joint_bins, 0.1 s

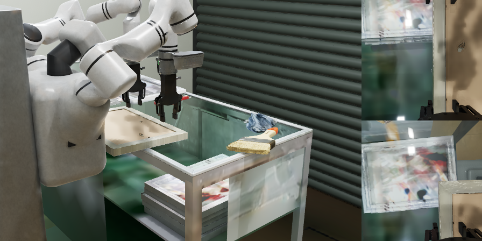R joints 110 80 -150 -57 -64 -90 334, 337 -13 55, 0 0 -100, -100 3 0, 41. L joints -75 -66 117 81 85 107 -142, 339 184 54, 0 0 -100, -100 3 0, 41. Camera -479 -1073 494, 60 73 -32, 77 -63 0

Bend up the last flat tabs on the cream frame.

128 128 128 127 128 128 128 173 128 128 128 128 128 128 128 172
